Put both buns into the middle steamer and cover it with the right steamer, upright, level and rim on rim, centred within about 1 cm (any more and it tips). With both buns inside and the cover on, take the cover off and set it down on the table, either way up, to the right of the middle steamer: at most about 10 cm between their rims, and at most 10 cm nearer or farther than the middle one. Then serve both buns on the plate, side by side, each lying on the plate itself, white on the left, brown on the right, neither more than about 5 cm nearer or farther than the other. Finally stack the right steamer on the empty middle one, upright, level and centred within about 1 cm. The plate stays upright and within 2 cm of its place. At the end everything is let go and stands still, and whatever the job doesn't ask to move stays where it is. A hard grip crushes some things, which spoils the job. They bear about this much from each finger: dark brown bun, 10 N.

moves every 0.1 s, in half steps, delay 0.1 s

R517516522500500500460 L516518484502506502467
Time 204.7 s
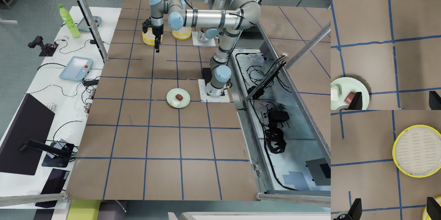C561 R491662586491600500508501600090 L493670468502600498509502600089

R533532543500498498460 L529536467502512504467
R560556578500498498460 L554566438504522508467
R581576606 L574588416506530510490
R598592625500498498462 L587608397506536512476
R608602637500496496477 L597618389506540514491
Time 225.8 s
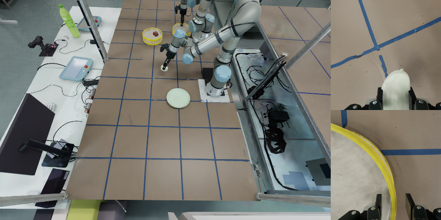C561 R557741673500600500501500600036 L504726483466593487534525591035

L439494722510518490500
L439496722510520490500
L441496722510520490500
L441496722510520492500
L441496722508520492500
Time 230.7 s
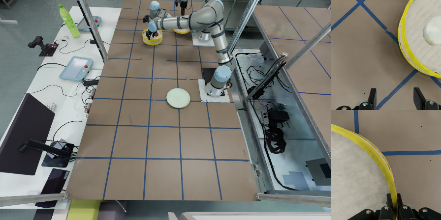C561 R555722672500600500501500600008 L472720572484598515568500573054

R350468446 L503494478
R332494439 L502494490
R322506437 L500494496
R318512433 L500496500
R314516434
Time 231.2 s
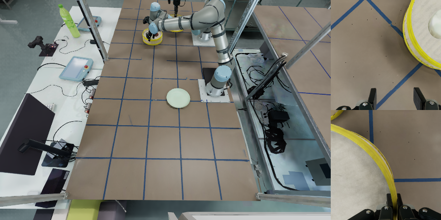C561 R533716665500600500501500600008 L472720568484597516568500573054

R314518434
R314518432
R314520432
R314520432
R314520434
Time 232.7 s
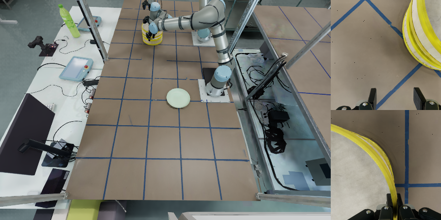C561 R473720644500600500501500600008 L472720568484597516568500573054

hold
R504500502
R504500502
R504500502
R504498502
hold
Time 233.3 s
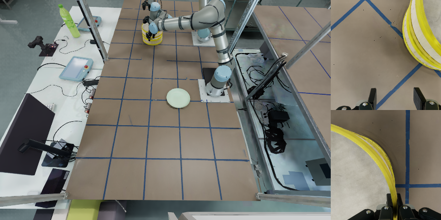C561 R474721644500600500500500600008 L472720568484597516568500573054

hold
hold
hold
hold
hold
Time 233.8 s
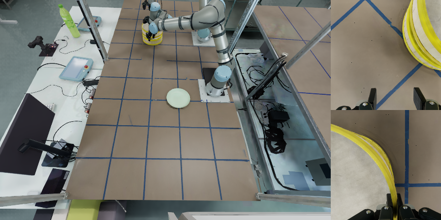C561 R474721644500600500500500600008 L472720568484597516568500573054

R498512500
R498522500
R500530500
R502536498
R502534498
R502530498
R500522498
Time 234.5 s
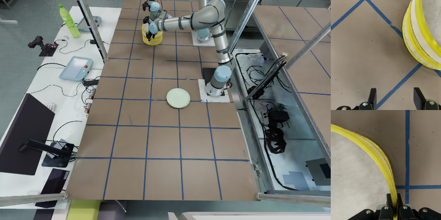C561 R474724644500600501500499600008 L472720568484597516568500573054

R500518498
R500512498498500498528
R500508498498500498528
R502506498498500498528
R502504498500500498528
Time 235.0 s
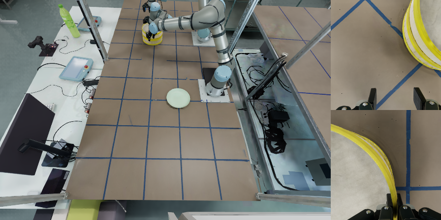C561 R474726644500600500500500600014 L472720568484597516568500573054

R500504500500500500516
hold
hold
hold
hold
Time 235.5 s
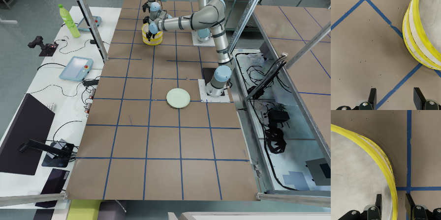C561 R474726644500600500500500600036 L472720568484597516568500573054

hold
hold
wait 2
R500498500500500500464
R500498500500500500464
R500496500500500500464
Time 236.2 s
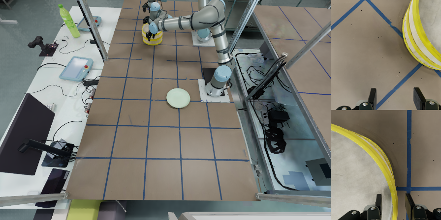C561 R474726644500600500500500600036 L472720568484597516568500573054

hold
R500496500500500500479
R500494500500500500492
R498466504500500500492
R498436506500500500492
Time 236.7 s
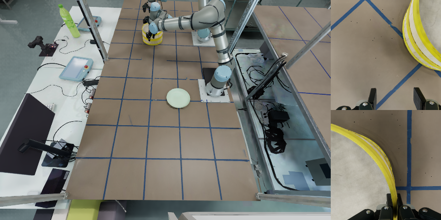C561 R474726644500600500500500600008 L472720568484597516568500573054

R500434552
R501442598
R500462642
R501480672
R502492690
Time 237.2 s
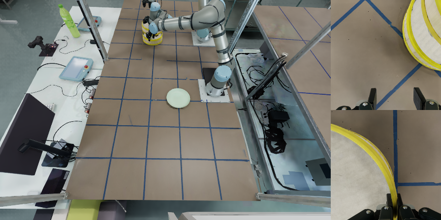C561 R474718654500600500500500600008 L472720568484597516568500573054

R502502700
R502506704
R502508706
R504512704
R504518702
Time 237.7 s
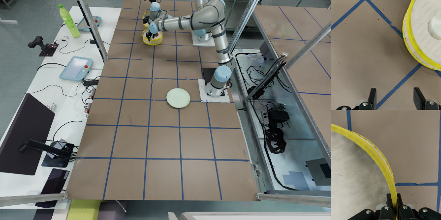C561 R474717684500600500500500600008 L472720568484597516568500573054

R503552668 L499502526500500500509
R504586636 L498504552500500500509
R503610590 L497510596498500500509
R502624554 L496520632498500500509
R501610530 L497522658
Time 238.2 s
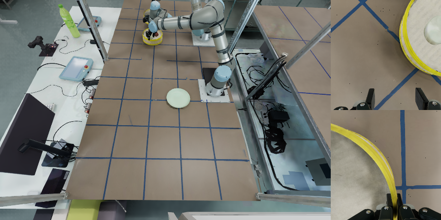C561 R474725707500600500501500600008 L472719574484597516568500573061

R502596512 L495524672
R502576506 L497524664
R502560502 L499524650
R502544500500500500528 L500520620
R502530500500500500528 L501518594
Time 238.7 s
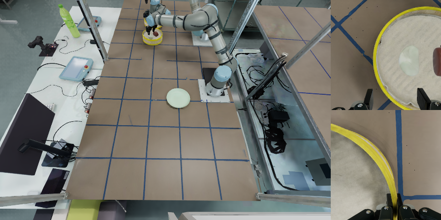C561 R474737710500600500500500600008 L470722597483597515568500573063

R502520498500500500528 L502514562
R502514498498500500528 L503512538
R502512498498500500516 L503510520
R500508498 L502508510
R500506500 L502508506
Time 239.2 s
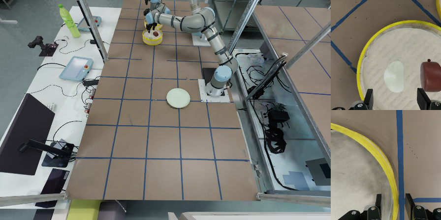C561 R474740710500600500500500600036 L470723606483597515568500573063

L502506504
L504506502
L502504500
hold
hold
